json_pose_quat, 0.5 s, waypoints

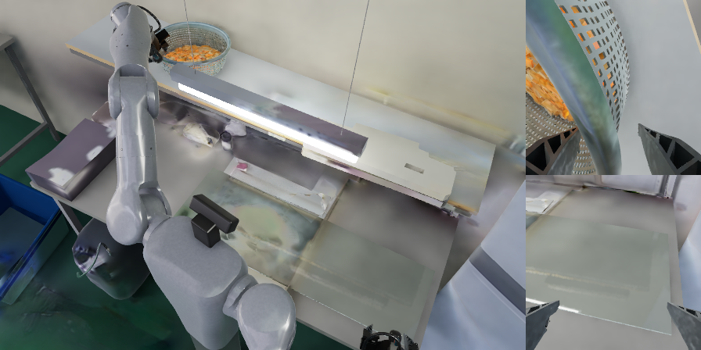R 256 -407 165, 76 28 -58, 36 -93 2, 82. L 483 656 441, 50 27 -82, -85 34 -40, 45. Camera -257 -386 1325, 49 39 -78, 62 -78 0
{"right": {"position": [0.256, -0.407, 0.165], "rotation": [0.076, -0.873, -0.168, -0.452], "gripper": 0.082}, "left": {"position": [0.483, 0.656, 0.441], "rotation": [0.294, -0.572, 0.764, -0.044], "gripper": 0.045}}

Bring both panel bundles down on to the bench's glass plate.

{"left": {"position": [0.442, 0.633, 0.493], "rotation": [0.280, -0.586, 0.757, -0.068], "gripper": 0.046}}
